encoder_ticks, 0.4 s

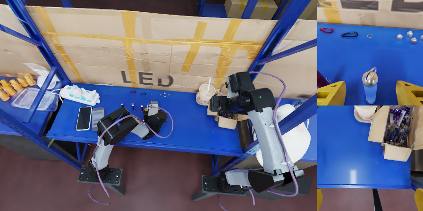R joints 16 78 98 -84 6 14, 273 -253 313, 44 1 -90, 0 -100 -1, 93. L joints -46 118 49 34 -50 -27, 390 83 48, 92 15 -37, 15 -99 -2, 49. Camera -158 23 967, 53 2 -85, 7 -100 2
2227,2940,3162,1091,2122,2213,93,1522,3391,2600,2437,1480,1739,49

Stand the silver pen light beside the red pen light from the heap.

2227,2940,3162,1091,2122,2213,93,1510,3119,2562,2116,1551,1617,50
